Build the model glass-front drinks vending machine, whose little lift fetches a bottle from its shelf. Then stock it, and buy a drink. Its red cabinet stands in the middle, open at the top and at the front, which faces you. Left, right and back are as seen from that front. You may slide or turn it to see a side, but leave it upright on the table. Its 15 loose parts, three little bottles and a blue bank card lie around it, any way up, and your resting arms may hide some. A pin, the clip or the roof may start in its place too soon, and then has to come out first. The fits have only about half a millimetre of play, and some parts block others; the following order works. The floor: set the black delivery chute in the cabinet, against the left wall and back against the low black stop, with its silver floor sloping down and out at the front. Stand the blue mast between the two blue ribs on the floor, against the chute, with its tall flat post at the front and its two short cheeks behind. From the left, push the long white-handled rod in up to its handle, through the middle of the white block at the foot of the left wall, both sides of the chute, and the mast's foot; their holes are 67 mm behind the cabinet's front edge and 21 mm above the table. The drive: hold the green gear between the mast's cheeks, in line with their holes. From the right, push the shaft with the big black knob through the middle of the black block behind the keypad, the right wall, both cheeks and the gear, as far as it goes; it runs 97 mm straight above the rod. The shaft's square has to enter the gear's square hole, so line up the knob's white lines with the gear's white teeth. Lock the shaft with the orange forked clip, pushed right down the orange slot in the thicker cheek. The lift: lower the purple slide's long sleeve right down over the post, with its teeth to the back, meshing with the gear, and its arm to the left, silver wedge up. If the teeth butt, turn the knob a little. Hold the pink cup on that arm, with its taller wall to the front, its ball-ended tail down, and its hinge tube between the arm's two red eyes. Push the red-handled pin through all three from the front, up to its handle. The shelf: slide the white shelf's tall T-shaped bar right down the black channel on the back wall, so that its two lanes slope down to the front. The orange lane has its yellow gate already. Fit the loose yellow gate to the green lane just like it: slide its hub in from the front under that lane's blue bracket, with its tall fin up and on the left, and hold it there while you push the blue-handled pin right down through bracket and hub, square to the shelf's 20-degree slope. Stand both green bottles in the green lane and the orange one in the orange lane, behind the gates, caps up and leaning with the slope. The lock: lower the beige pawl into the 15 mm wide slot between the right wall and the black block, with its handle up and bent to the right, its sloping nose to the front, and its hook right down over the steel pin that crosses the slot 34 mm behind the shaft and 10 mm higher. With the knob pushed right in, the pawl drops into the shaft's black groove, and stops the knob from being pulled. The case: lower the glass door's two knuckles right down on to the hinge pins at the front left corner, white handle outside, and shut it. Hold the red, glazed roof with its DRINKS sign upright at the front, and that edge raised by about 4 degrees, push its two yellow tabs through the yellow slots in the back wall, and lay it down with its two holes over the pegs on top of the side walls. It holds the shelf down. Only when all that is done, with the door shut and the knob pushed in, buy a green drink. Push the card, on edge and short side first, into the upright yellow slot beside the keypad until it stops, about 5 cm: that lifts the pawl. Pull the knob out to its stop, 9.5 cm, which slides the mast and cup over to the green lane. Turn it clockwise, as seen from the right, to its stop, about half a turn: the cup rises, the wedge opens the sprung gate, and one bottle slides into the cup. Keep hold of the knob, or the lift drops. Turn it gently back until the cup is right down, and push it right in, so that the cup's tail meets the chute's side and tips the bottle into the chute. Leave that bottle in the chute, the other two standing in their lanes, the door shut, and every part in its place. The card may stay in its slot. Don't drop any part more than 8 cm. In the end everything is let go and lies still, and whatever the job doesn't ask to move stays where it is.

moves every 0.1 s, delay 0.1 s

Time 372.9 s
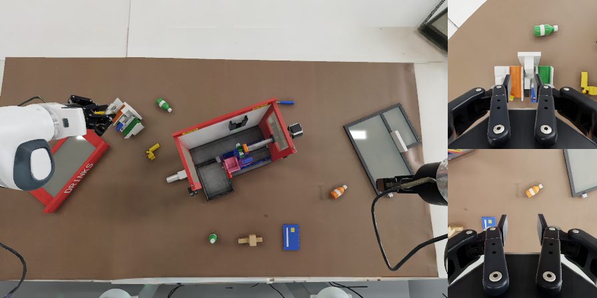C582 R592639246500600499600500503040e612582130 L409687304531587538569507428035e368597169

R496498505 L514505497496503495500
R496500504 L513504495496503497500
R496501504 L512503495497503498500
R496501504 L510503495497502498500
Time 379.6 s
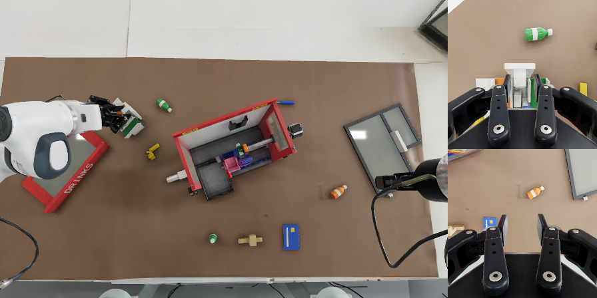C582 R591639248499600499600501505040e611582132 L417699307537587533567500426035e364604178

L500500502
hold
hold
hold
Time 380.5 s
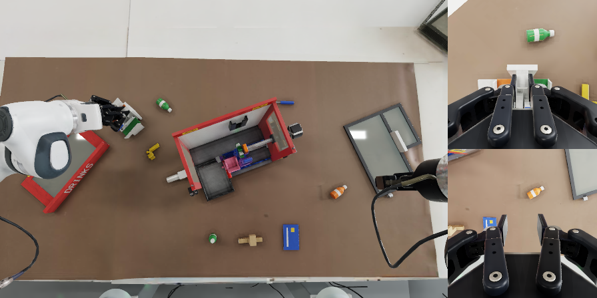C582 R591639248499600499600501505040e611582132 L417699308537587534567501426017e364605178

L500500499499501500483
L500500499499501500483
hold
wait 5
L500500498
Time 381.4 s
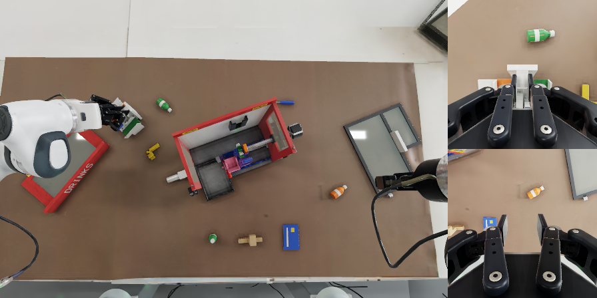C582 R591639248499600499600501505040e611582132 L417699308537587534567500426017e364605179

L500501498
L500501498
L500501498
L500501498
L500501498
L500501498
L500501498
L500501498
L500501498
hold
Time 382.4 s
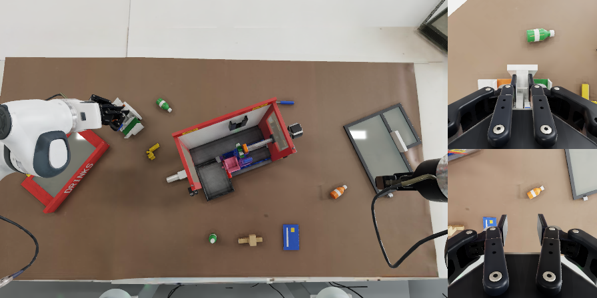C582 R591639248499600499600501505040e611582132 L417699308537587533567500426017e364605179

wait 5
L500486498
L501473498
L509455494503494500490
L516439493507488501490
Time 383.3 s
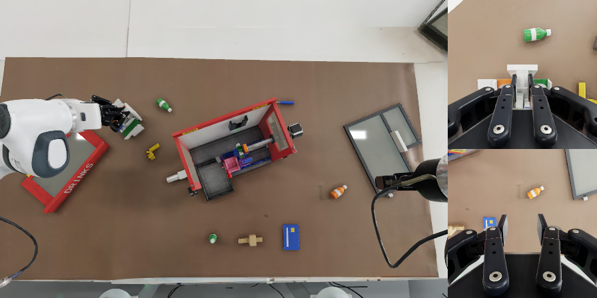C582 R591639248499600499600501505040e611582132 L418697307538587532566499425017e364604177

L522427487510481502490
L525423479511476505490
L519430474510475508490
L507456475506478510490
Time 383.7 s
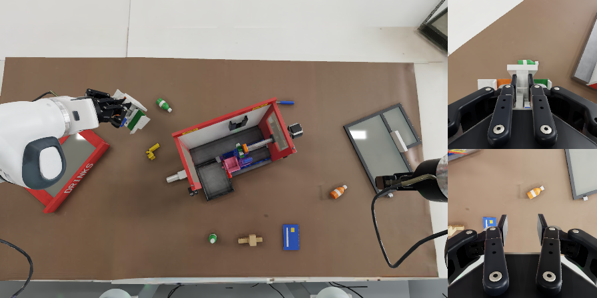C582 R591639248499600499600501505040e611582132 L428672306539580544574501433017e370596168

L499472479504478511490e557471456
L495486487503480508490e537484470
L501470488505480505490
L508453486506479502490
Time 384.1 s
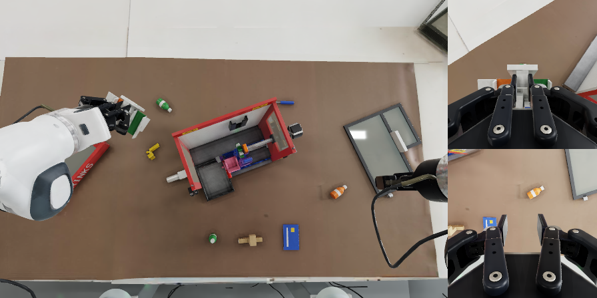C582 R591639248499600499600501505040e611582132 L432658299524581554584511447017e384587153

L515440483506478500490
L521433478505478499490
L525430477503478498490
L528432477502478498490
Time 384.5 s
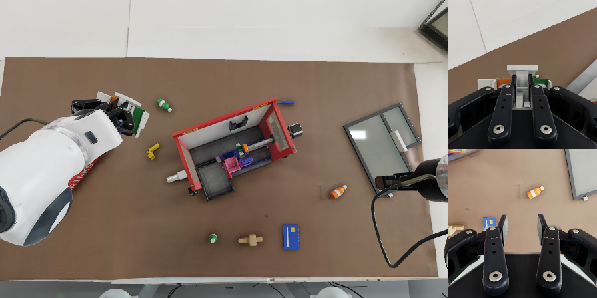C582 R591639248499600499600501505040e611582132 L439635293509577563594515469017e384585145

L536439478500477498490
L542446481499476497490
L555460484497474497490
L565471489495473497490
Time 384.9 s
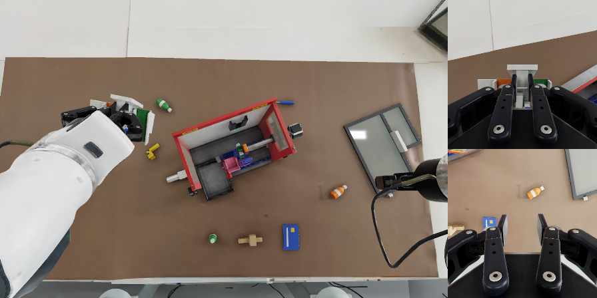C582 R591639248499600499600501505040e611582132 L448615284501577564598510486017e386584142

L577490496494474497490
L589504501493475496490
L593525505493479496490
L591538508494481497490
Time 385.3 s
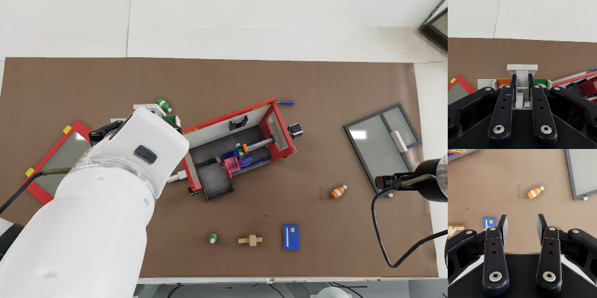C582 R591639248499600499600501505040e611582132 L466606277491580559600505509017e399584146

L581546510495485498490
L571548509495488499490
L563547508496490498490
L559545506496490498490
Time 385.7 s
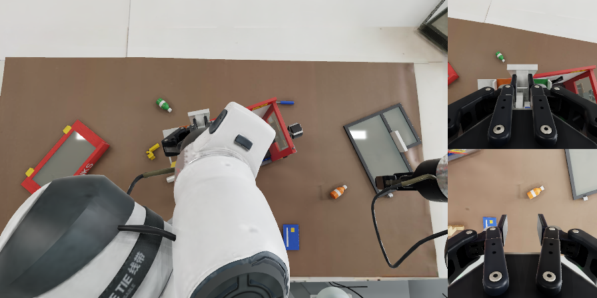C582 R591639248499600499600501505040e611582132 L488615277486583554598503521017e418588154

L558545504496491498490
L559546503496491498490e549531529
L556548506497491499490e547534530
L552551511496491498490
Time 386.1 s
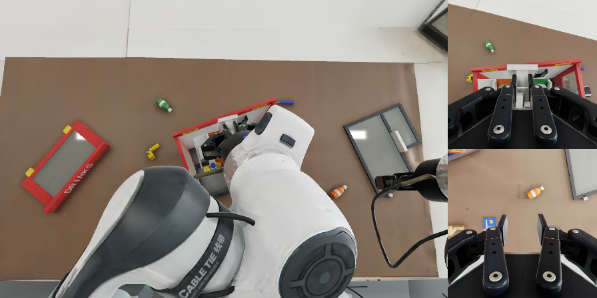C582 R591639248499600499600501505040e611582132 L502623275485585551596501527017e429593159

L532550524497493499490
L516548533498494500490
L506544535498496500490
L503541533498497499490
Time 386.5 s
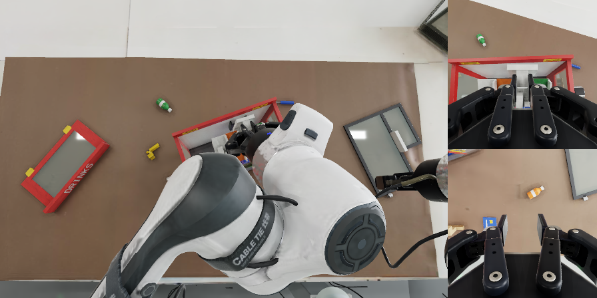C582 R591639248499600499600501505040e611582132 L509631279483586549595501532017e436599165

L506533524
L509528516
L512525510
L514524507
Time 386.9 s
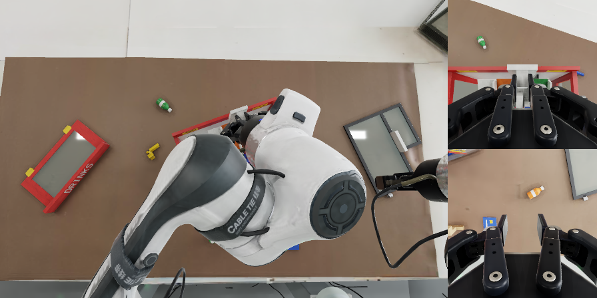C582 R591639248499600499600501505040e611582132 L507634284482586548594501534017e437602168

L513525507
L511523508
L507517507
L504510506
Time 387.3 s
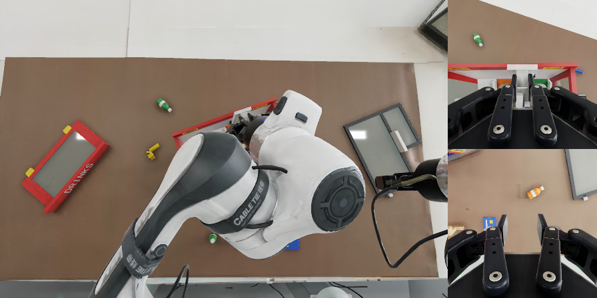C582 R591639248499600499600501505040e611582132 L510639285483586547594501533017e439603169

L502505504
L501504504
L501505503
L501507503
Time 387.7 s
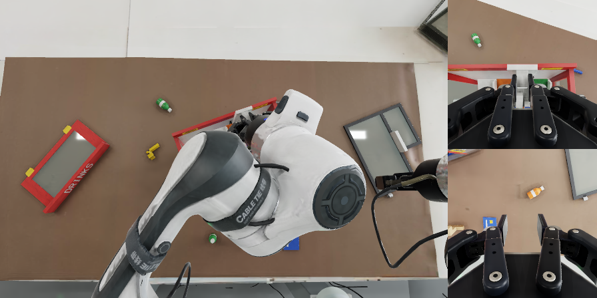C582 R591639248499600499600501505040e611582132 L510638286483586548594500533017e439604169

L501508503
L501508503
L501508503
L501508503
L501507503
L501505502
L501502502
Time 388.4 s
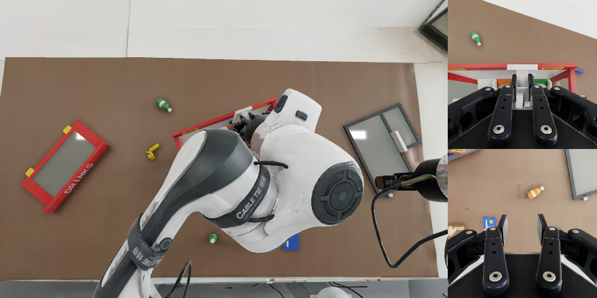C582 R591639248499600499600501505040e611582132 L510640286483587547594501534017e440604170

hold
L500498500
L499498500
L499498500
L499498500
hold
L499500502
L498503503
L497505505500499499490
L497507506
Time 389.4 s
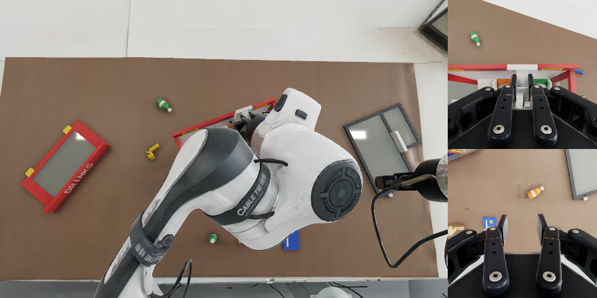C582 R591639248499600499600501505040e611582132 L510641287483587547594501534017e440605170

L497506504
L498505502
L499504500
L499504499
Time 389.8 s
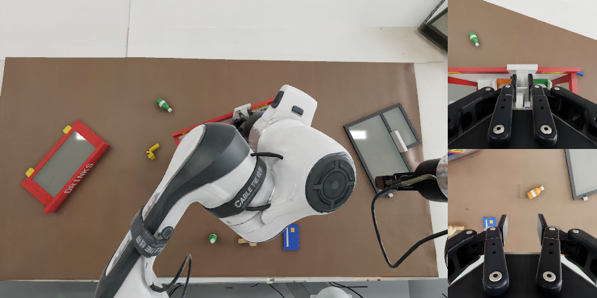C582 R591639248499600499600501505040e611582132 L510643289483587547594500534017e440605171

L499503498
L498502498
L498502498
L498501498
L498501498
L498501498
L498501498
L498501498
L498501498
L498501498
L498501498
L498501498
L498500498
L498500498
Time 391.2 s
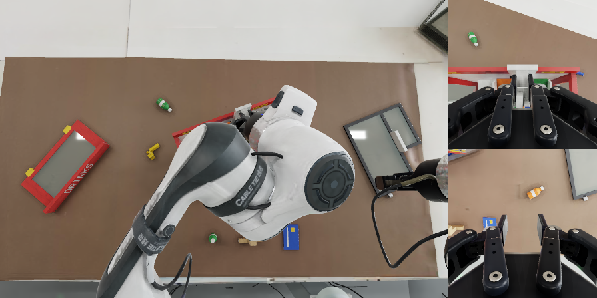C582 R591639248499600499600501505040e611582132 L510644289483587547594500534017e440605171

L498499498
L498499498
L498499498
L498499498
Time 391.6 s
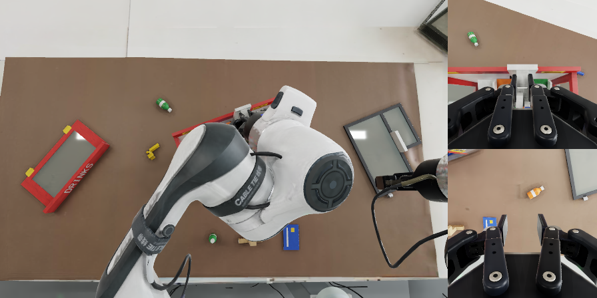C582 R591639248499600499600501505040e611582132 L510644289483587547594500534017e440605171

L498499498
L498499498
L498498498
L498498498
L498498498
L499498498
L499498498
L499499498
L499499498
L499499498
L499499498
L499498498
L499498498
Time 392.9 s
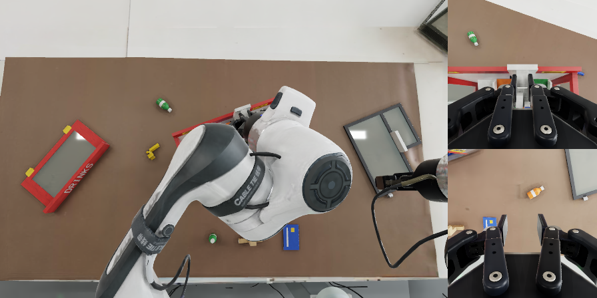C582 R591639248499600499600501505040e611582132 L510644289483587547594500534017e440605170

L499498498
L499498498
L499498498
L499498498
L499499498
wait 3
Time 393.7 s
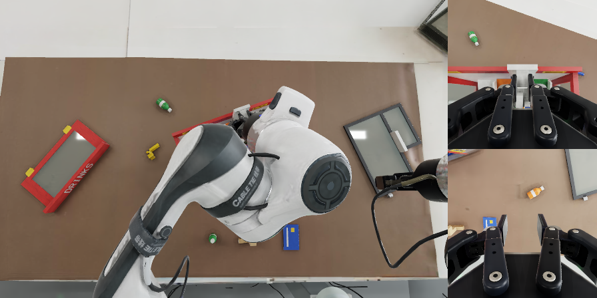C582 R591639248499600499600501505040e611582132 L509644288483587547594499534017e439604170

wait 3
L500503501
L499507503
L498510504
L498512506
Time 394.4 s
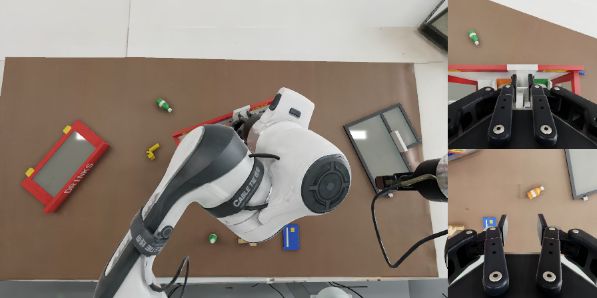C582 R591639248499600499600501505040e611582132 L510645288483587546594500534017e439604170

L498513505
L498513504
L498513503
L498513503
